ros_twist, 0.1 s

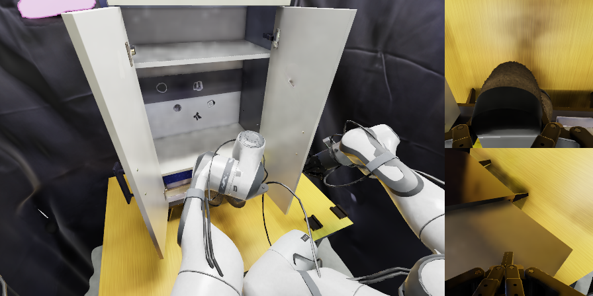R 305 -604 335, 45 48 -75, -67 -37 -64, 0. L 321 -310 317, 31 -5 -95, -2 100 -6, 69. Camera -163 -66 940, 75 -29 -60, -36 -93 0

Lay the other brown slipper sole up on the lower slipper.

right_twist: {linear: {x: 0.000, y: 0.000, z: 0.000}, angular: {x: 0.00, y: 0.00, z: 0.00}}
right_gripper: {position: 0.000}
left_twist: {linear: {x: 0.072, y: 0.016, z: -0.037}, angular: {x: 0.01, y: -0.14, z: -0.08}}
left_gripper: {position: 0.030}
